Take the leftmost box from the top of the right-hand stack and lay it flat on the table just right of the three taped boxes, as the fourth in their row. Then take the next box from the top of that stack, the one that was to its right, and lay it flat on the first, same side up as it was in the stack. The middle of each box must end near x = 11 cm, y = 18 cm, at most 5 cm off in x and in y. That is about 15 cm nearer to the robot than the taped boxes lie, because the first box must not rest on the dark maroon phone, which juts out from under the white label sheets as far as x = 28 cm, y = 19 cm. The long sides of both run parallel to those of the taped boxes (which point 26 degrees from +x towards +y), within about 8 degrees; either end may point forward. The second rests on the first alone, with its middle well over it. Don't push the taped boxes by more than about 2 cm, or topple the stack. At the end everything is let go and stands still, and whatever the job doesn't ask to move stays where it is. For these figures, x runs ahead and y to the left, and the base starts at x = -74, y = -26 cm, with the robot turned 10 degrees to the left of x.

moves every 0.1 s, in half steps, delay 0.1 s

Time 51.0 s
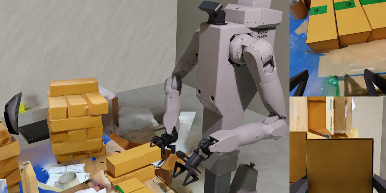C520 R506729668443503418498400497064e552681809 L538731600434563459457513589089e669693673 E492546

R497482497
R499490496
R501494498
R501494498
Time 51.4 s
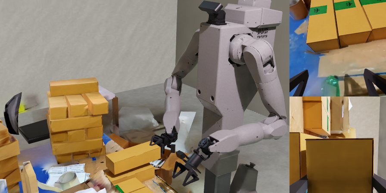C520 R505727667443501418499400499064e553681808 L538731600434563459457513589089e669693673 E492546

R500496500
hold
R500496500
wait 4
R506520496
R512542491503498499490
R512552491
R508548496
R500522500500500500526
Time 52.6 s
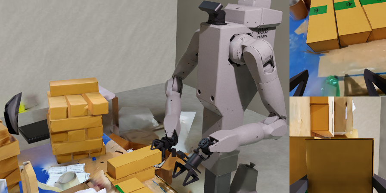C520 R507735666444501417499400499064e554683806 L538731600434563459457513589089e669693673 E492546

R497510501501502498526
R499506504503502499524
R501514504506502496506
R502518505506500496500
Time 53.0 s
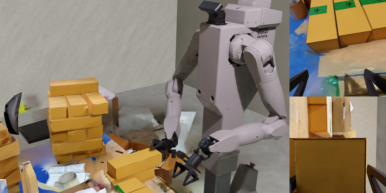C520 R506734665444498417501400501089e555683806 L538731600434563459457513589089e669693673 E492546

R502518505504500495500
R502514505
R524506517
R544504531
R556500539
R563506544
R541468527
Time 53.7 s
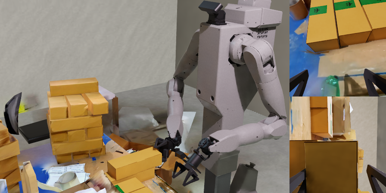C520 R515734670444500417500400501089e557682809 L538731600434563459457513589089e669693673 E492546

R519426511
R493428491
R461450480
R445484474
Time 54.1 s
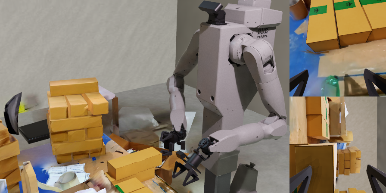C520 R517724670444500417499400500089e556680814 L538731600434563459457513589089e669693673 E492546

R449492469
R448496467
R444494465
R478482496
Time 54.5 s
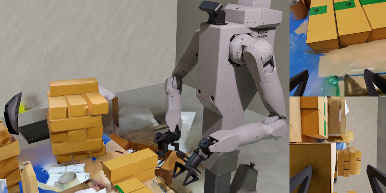C520 R508724665444500417500400500089e553680810 L538731600434563459457513589089e669693673 E492546

R508472524
R529472538
R523494531
R521498524
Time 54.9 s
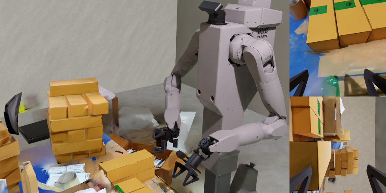C520 R510719669444500417500400501089e552678813 L538731600434563459457513589089e670693673 E492546

R516490521
R518488521
R515488518e512490519
R510494519
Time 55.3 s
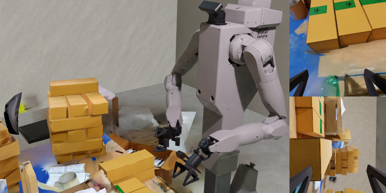C520 R512717671444499417500400501089e553677816 L538731600434563459457513589089e669693673 E492546

R514496515
R512494513
R509490512
R509492512
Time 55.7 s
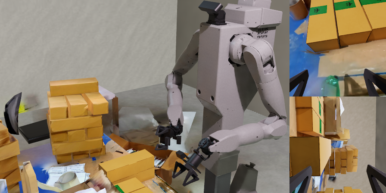C520 R514716673444499417500400501089e554676818 L538731600434563459457513589089e669693673 E492546

R506496508
R502500505
hold
hold
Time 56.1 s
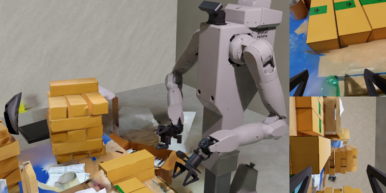C520 R514716674444499417500400501089e554676819 L538731600434563459457513589089e669693673 E492546

hold
hold
hold
hold
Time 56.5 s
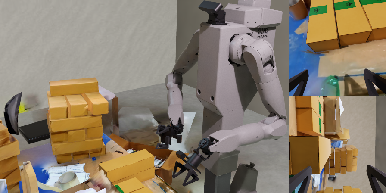C520 R514716674444499417500400501089e555676819 L538731600434563459457513589089e669693673 E492546

hold
hold
R502496501
R500496500
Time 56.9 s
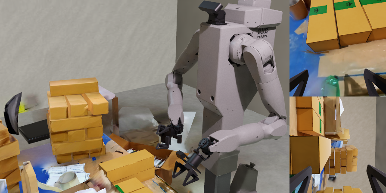C520 R514716674444499417500400501089e555676819 L538731600434563459457513589089e669693673 E492546

hold
hold
R500496500
R500496500
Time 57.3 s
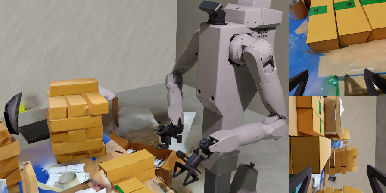C520 R515716674444500417500400501089e555676819 L538731600434563459457513589089e669693673 E492546

done
